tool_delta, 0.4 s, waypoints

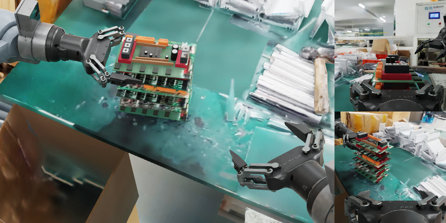R 149 567 312, -31 53 78, 89 -11 44, 103. L -40 586 487, 98 7 -19, -19 0 -98, 94. Camera 710, 0 84 54, 100 0 0

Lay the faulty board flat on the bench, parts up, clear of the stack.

R532512539520487485500 L501500500500500501472
